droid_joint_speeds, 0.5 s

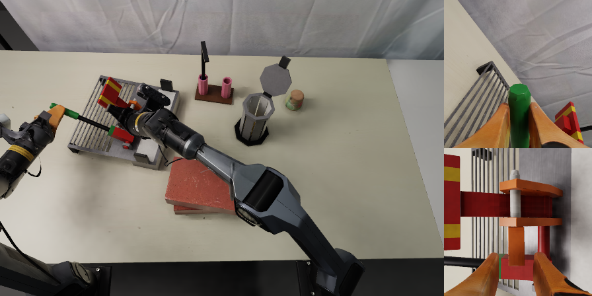R joints 50 140 -125 -1 37 74, 404 200 123, 45 49 -74, -20 -75 -62, 31. L joints 35 109 -41 63 -62 -89, 421 381 151, 93 -30 -22, 5 -49 87, 18. Camera 0 1 847, 41 -6 -91, -3 -100 5

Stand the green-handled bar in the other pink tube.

[-0.03, -0.57, 0.81, -0.02, -0.55, 0.02, 0.69, -0.04, -0.09, 0.04, -0.04, 0.05, 0.06, 1.00]
